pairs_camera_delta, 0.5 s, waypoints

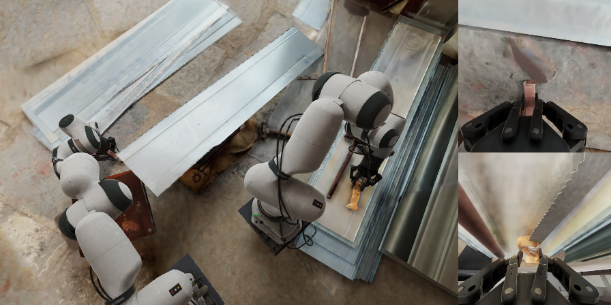R 580 157 1241, -24 86 46, 94 32 -11, 41. L -593 12 1402, 14 39 91, 49 -82 28, 25. Camera 1343, 0 -33 -94

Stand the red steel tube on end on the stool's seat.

R: position x=+6 y=-25 z=-12 rotation rx=-0.2 ry=-0.2 rz=+0.1 grip=+19 | L: position x=-17 y=-21 z=-117 rotation rx=+9.9 ry=+1.0 rz=+11.5 grip=-25
